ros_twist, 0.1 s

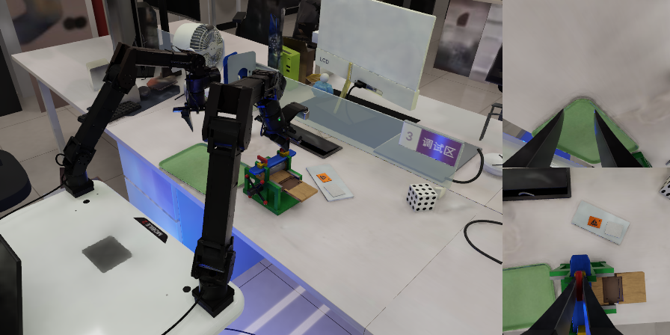R 421 -154 158, 41 -6 -91, -14 -99 0, 8. L 442 252 62, -1 -1 -100, 75 -66 0, 40. Camera -377 -765 754, 61 57 -55, 68 -73 0

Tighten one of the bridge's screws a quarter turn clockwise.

right_twist: {linear: {x: -0.001, y: 0.008, z: 0.001}, angular: {x: 0.04, y: -0.01, z: -0.01}}
right_gripper: {position: 0.024}
left_twist: {linear: {x: 0.000, y: 0.000, z: 0.000}, angular: {x: 0.00, y: 0.00, z: 0.00}}
left_gripper: {position: 0.041}
